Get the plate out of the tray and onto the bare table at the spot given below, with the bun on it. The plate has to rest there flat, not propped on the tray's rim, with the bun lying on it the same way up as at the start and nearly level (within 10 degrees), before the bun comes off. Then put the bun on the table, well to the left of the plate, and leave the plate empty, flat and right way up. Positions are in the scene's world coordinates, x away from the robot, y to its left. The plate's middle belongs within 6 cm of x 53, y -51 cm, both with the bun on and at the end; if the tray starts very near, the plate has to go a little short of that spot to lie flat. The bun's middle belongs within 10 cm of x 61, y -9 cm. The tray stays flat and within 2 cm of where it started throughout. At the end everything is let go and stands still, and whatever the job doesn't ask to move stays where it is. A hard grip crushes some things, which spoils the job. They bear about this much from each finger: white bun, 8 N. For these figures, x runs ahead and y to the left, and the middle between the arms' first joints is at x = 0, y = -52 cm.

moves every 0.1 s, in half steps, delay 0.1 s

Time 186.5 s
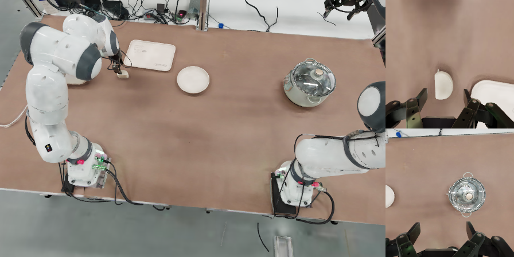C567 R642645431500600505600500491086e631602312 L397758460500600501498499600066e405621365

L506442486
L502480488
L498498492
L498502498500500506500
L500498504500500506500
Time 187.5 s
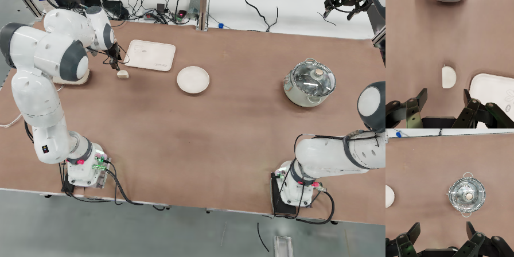C567 R642645431500600505600500491086e631602312 L398748457501600500497500600066e399615359

L500500508
L500500506
L500502504
L498504502
L498504500
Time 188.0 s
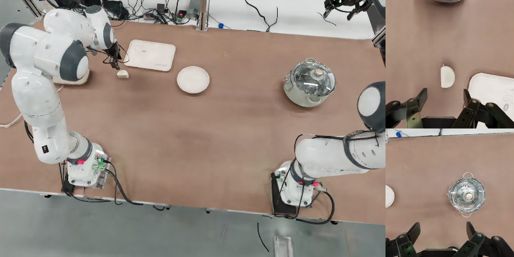C567 R642645431500600505600500491086e631602312 L398748458501600500497500600066e399615359

L498504500
hold
hold
hold
hold
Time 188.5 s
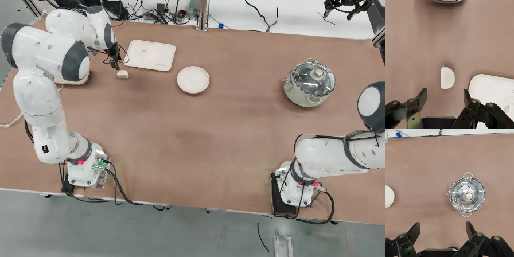C567 R642645431500600505600500491086e631602312 L398748458500600500497500600066e400616359

hold
hold
hold
hold
hold
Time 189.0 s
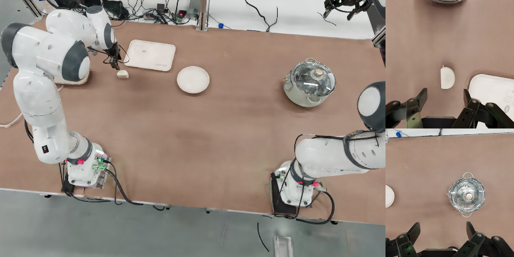C567 R642645431500600505600500491086e631602312 L398748458500600500497500600066e400616359

hold
hold
hold
hold
hold
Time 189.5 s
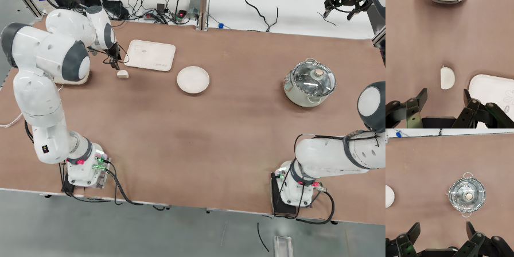C567 R642645431500600505600500491086e631602312 L398748458500600500497500600066e400616359

done
